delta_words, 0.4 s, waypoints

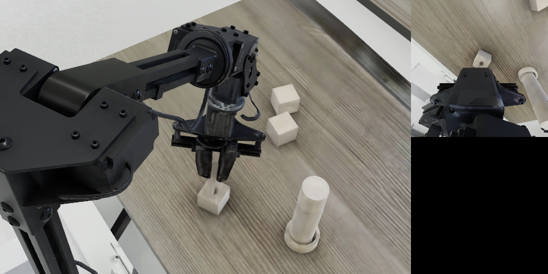R 11 527 346, -11 97 -22, 99 9 -9, 7. Camera 603, 0 81 59, 100 0 0

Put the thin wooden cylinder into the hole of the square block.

R right 4 away 7 tipaway 1 close 7
